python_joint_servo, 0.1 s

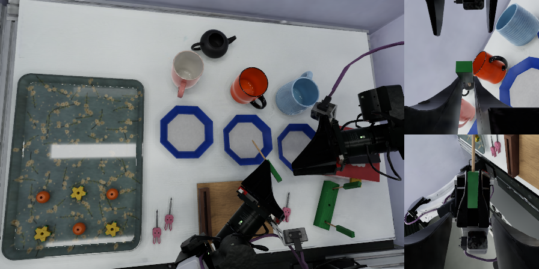R joints 7 110 97 -77 -60 21, 308 -113 219, -11 86 -49, -29 -50 -82, 48. L joints -60 104 40 72 -18 58, 305 -59 185, 74 -66 13, -30 -49 -82, 13. Camera 300 200 708, 15 -21 -97, -2 -98 21
right.servo_j([0.125, 1.915, 1.693, -1.336, -1.052, 0.368])
right.gripper.move(0.048)
left.servo_j([-1.044, 1.806, 0.691, 1.254, -0.309, 1.010])
left.gripper.move(0.013)

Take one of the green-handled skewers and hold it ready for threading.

left.servo_j([-1.040, 1.809, 0.692, 1.258, -0.309, 1.012])
left.gripper.move(0.000)
